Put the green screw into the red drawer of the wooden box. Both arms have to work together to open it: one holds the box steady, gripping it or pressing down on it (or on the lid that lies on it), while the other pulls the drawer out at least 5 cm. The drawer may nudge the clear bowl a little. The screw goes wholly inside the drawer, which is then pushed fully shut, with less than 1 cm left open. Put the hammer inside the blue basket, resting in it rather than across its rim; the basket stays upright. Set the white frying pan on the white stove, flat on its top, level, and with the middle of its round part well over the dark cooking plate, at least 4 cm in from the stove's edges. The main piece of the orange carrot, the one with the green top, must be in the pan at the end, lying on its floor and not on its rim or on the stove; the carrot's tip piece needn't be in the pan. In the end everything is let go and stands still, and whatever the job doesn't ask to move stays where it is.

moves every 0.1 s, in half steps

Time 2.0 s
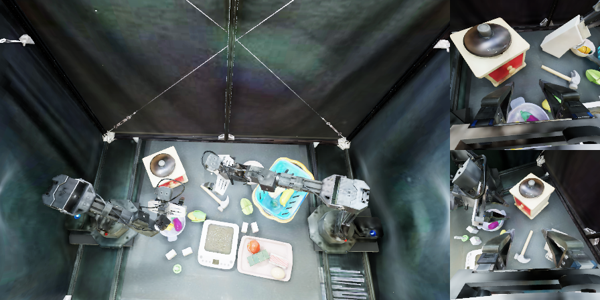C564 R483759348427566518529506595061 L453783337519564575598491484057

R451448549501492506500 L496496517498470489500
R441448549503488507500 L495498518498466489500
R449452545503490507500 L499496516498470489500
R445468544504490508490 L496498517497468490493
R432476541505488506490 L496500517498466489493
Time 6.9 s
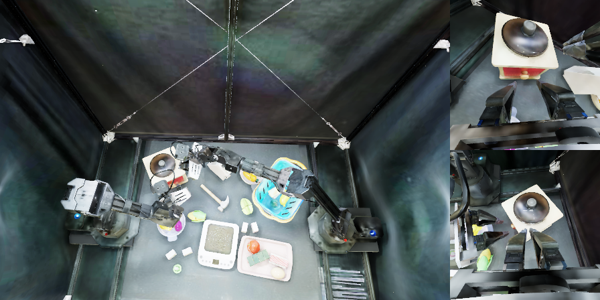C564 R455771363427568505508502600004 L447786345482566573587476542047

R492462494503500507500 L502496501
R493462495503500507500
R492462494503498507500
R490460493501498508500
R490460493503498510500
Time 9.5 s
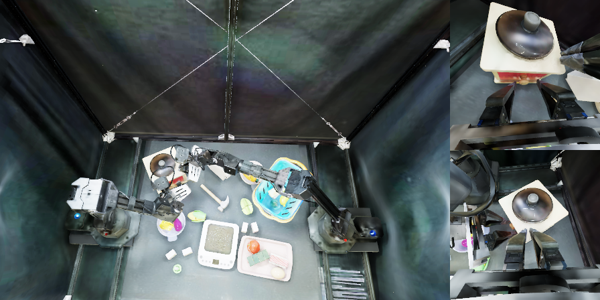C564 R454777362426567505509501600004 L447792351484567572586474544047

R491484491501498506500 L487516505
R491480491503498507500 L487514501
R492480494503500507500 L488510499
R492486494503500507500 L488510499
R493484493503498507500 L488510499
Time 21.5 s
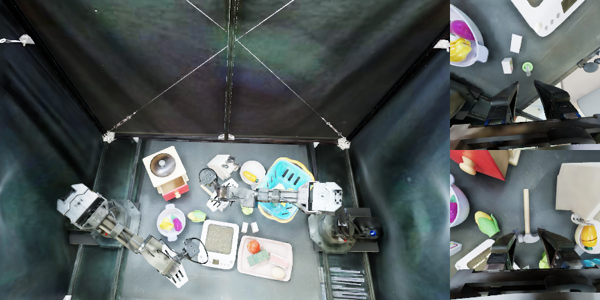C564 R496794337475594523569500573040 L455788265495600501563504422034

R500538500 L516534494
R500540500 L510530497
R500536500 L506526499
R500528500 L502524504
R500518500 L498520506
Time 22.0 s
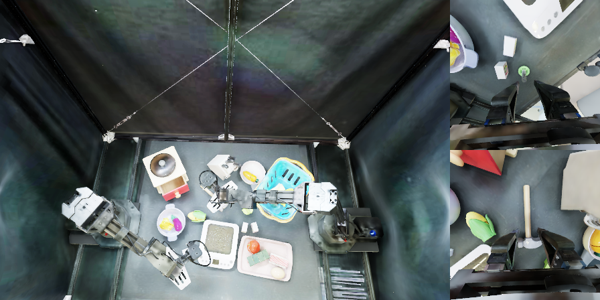C564 R496801337475594523569500573040 L457793264496600500562503422034

R502516501 L498516506
R500518500 L498516506
R502520501498498499500 L498516506
R500518500 L497518508
R503518502 L497520508
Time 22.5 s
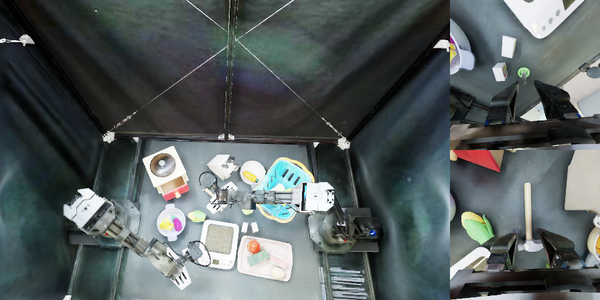C564 R496804337475594522568501573040 L457795263496600500562503422034

R503516502 L497516508
R502510504 L497510508
R502504504 L497508508
R502504504 L495508507
R502504504 L498506506
R502504504 L497506505
R502502504 L497506508
R502502504 L499504504
L498504506
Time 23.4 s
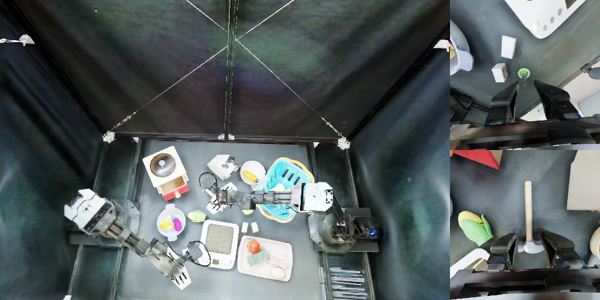C564 R496805337475594522568501573040 L457796263496600500562503422034

L497506508
L497506505
L498504506
R502500504 L497506508
L497506505
L498506506
L497506508
L497506505
L497506505
L498504506
L497506508
L497506508
L498504506
L498504506
L497506508
L497506505
L498504506
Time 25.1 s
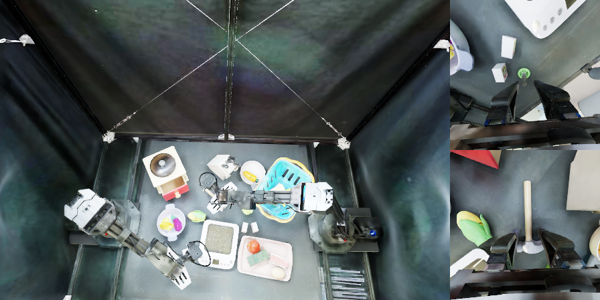C564 R496806337475594522568500574040 L457796263496600500562503422034

R500500500500500500460 L498504506500500500466
R500500500500500500460 L497506508500500500466
R500500497500500500474 L498506506500500500481
R500500500502500501487 L499504504500498500491
R500500500500500500487 L497504505499498502491
R500500497500500500487 L498506506499498502491
R500478497 L497480508
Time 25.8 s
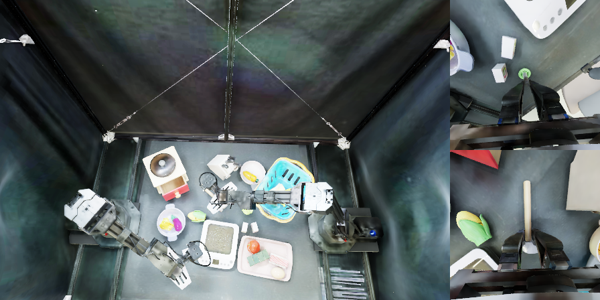C564 R496806337476594522568500574014 L457796264495600500562503422010

R498456499 L497456505
R497426498 L500422507
R490400500 L505398511
R496390495501504506490 L503410527498512496491
R506390492501506506490 L501428540498524496491
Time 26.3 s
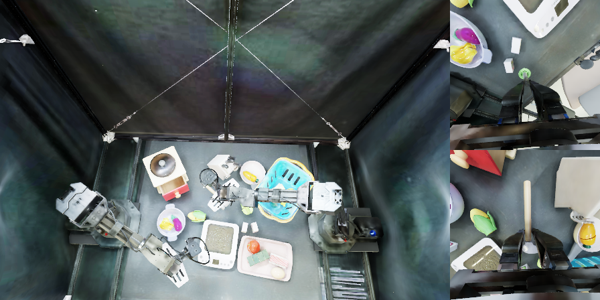C564 R499793337479595522569498573014 L456781267494600501557504418010

R520400485500518507490 L502450553497532498491
R530406477500528507490 L504464561497536498491
R522436476499522504490 L502478546497524498491
R531448473499522502490 L497486547498522499491
R543446474499526502490 L492488553500530500491
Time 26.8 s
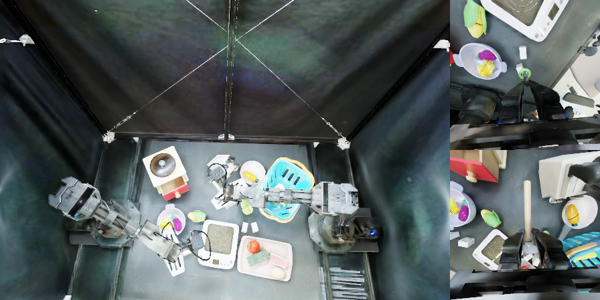C564 R505778334481595525581501559014 L457775277495600501534502406010

R536454476499522502490 L494490547498522499491
R542452478499522502490 L494490554498524499491
R553452476500528500490 L494490561498532499491
R541462480500522500490 L494492547500522500491
R545466485500522500490 L493492551500522500491
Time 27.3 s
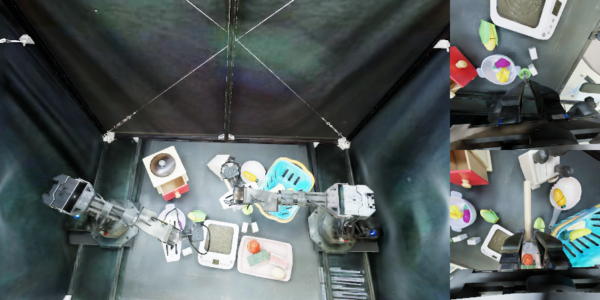C564 R515769330486595527591502542014 L456773288495600501513502401010

R560470488498530499490 L492490560500532500491
R573468493500534500490 L493488573497538500491
R577474498499536502490 L492488578497538500491
R581484506498536499490 L490488574500538500491
R584494512498536499490 L491488569498536499491
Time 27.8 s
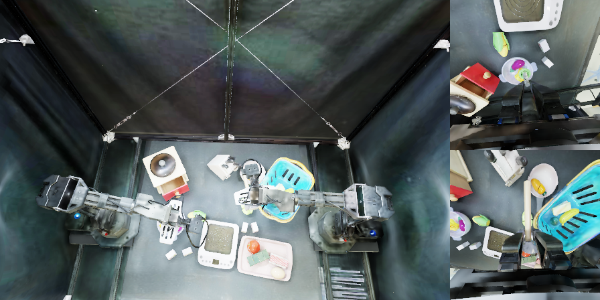C564 R531764329493596528599502517014 L455769303496600502480501402010

R558498514498524499490 L492494546498524499491
R558502519498524499490 L494492547498522499491
R568506521500530497490 L492494553499530502491
R557506516500524497490 L493494544500522500491
R561508518500526497490 L494494547498522499491
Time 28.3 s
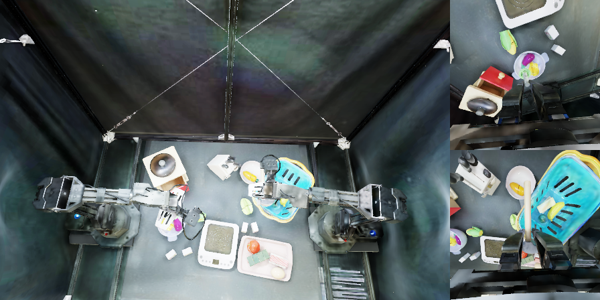C564 R544763333498596527600502497014 L454768313496600502459501409010

R569508519498530499490 L494492554498530499491
R557508516498524499490 L495492545498522499491
R557514516500526497490 L494492550498524499491
R560522515498532496490 L499490558498534496491
R561536514497538498490 L497490571498538496491
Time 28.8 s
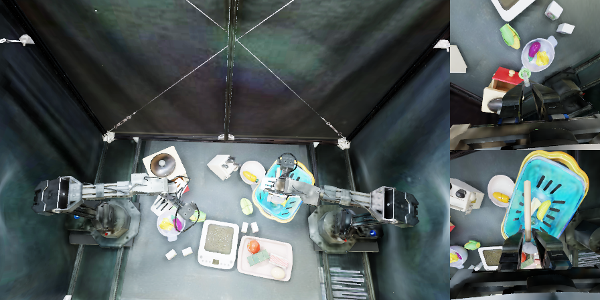C564 R558766337504597526597503476014 L452767325496600502436499423010

R557546513497540498490 L494490574498538496491
R540556506497536498490 L495492567498536496491
R525556503498530496490 L497494557497530498491
R517552500498524496490 L500496546498524499491
R510536500498514496490 L502500528498512499491
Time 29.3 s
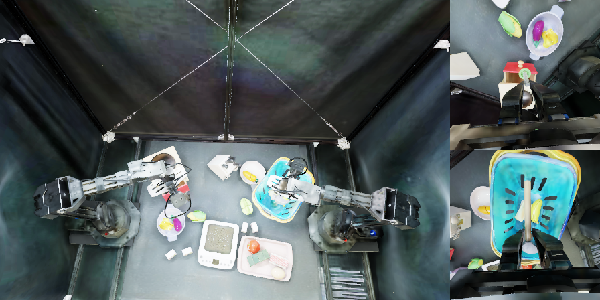C564 R564775338509597522588503453014 L450765337498600502418499443010

R508532499498510496490 L501502523498510499491
R506532499498512496490 L501502523498512499491
R504532498499512494490 L503500524497510498491
R504530498499510494490 L502500521497508498491
R504526498499508494490 L502502518498506499491
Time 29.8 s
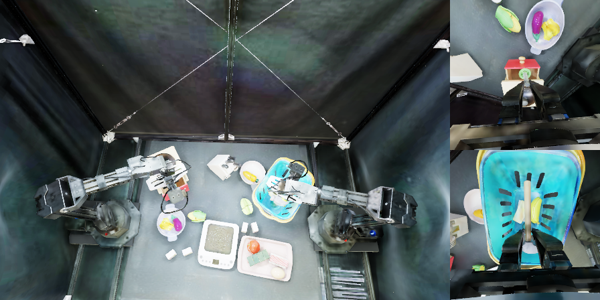C564 R565779338511597521585502447014 L449766341498600502413499450010

R504526498498508496490 L503500517500508497491
R504526498498508496490 L502502518498508499491
R504526498498508496490 L502500518498506499491
R506520499499506494490 L504500512
R506514499499504494490 L504500508
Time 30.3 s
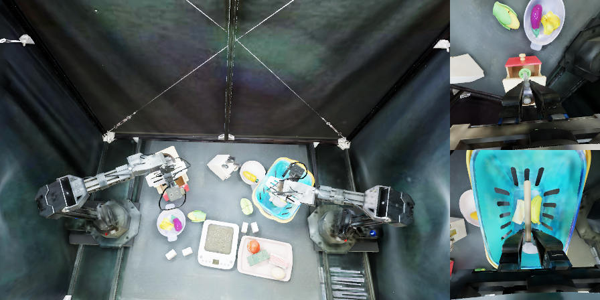C564 R565782337512597520583501444014 L449766344498600502411499455010

R506510499 L505500503
R506510499 L505500503
R506508499 L505502503
R506508499 L503500502
R506508499 L503500502
R506508499 L503500502
R503510500 L505500503
R504506498 L503502502
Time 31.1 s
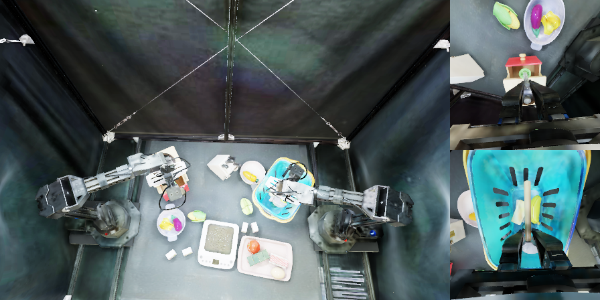C564 R565783337513597519582500443014 L449766344498600502410499455010

R503504500 L503500502
R503504500 L503500502
L503500502
R503504500 L505500503
L503502502
L504500501
L504500501
hold
L504500501
hold
L504502501
hold
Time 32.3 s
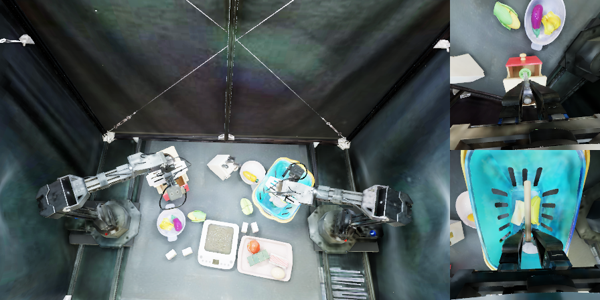C564 R565784337514597519582500442014 L449766345498600501411499455010

hold
hold
R500502500 L500502503
L499502504
R500504500 L497506505
R499506502 L495508507
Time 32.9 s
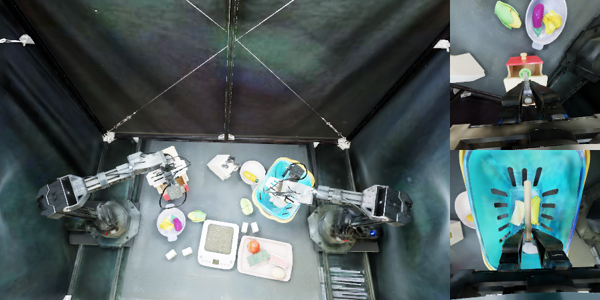C564 R565784337514597519582499442014 L449766346499600502411500455010

R500508500 L495514504
R500508500 L493520500
R497506500 L493520495
R500504500 L491524496
R500506500 L492524497
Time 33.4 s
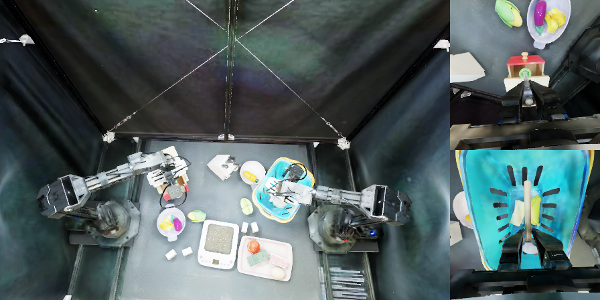C564 R565785337514597519582499442014 L449768347500600502411501455010

R500506500 L493524495
R497506500 L493522495
R500506500 L493524495
R500506500 L492524494
R498506499 L492524494
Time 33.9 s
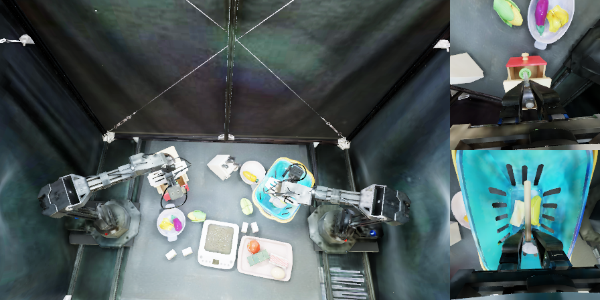C564 R565787337514597519582499442014 L449771347500600502411501455010

R500506500 L493524495
R500504500 L493522495
R500504500 L492522494
R499506502 L492524494
R500506500 L491524496
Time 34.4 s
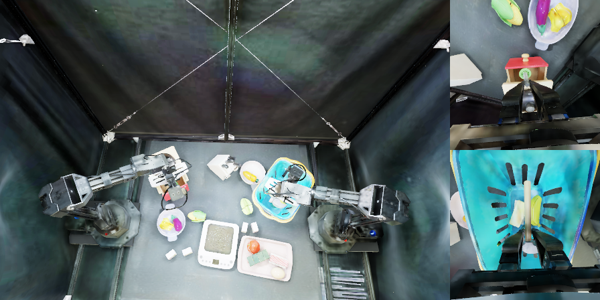C564 R565788337514597519582499442014 L449774347500600502411501455010

R500506500 L493524495
R500506500 L492524494
R498506499 L491522496
R498506499 L491522496
R500506500 L491524496
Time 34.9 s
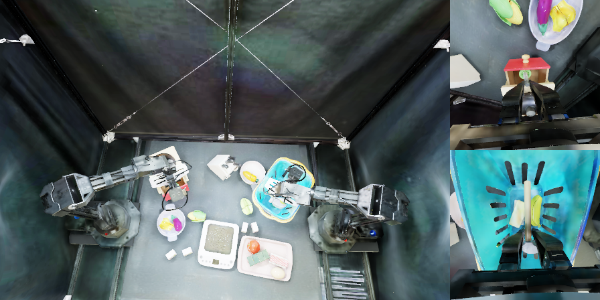C564 R565789337514597519582499442014 L449777347500600502411501455010

R500506500 L492524494
R500506500 L492524494
R500504500 L492524494
R500506500 L492522494
R500506500 L490522493
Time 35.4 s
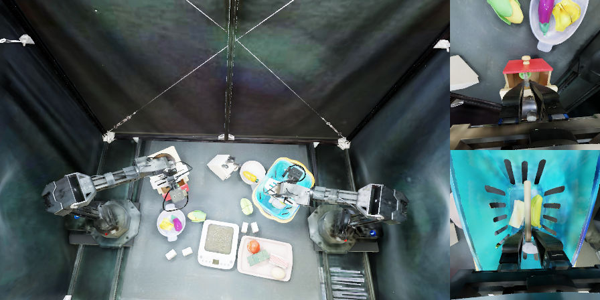C564 R565790337514597519582499442014 L450780347500600502411501455010

R499506502 L491522496
R500504500 L489524495
R500504500 L491524496
R500506500 L491522496
R498506499 L491522496
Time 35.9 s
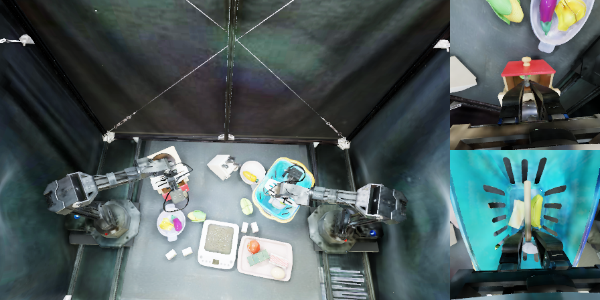C564 R565791337514597519582499442014 L450784347500600502411501455010

R500506500 L491522496
R499506502 L489524495
R497504500 L489522495
R500504500 L489522495
R498504499 L489524495
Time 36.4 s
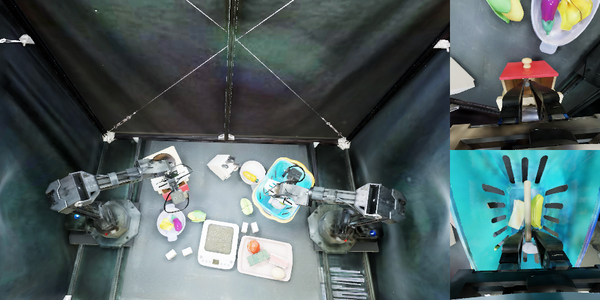C564 R565792337514597519582499442014 L450786347500600502411501455010

R498506499 L489524495
R500506500 L489522495
R501506498 L489522495
R500504500 L489522495
R500506500 L489518495
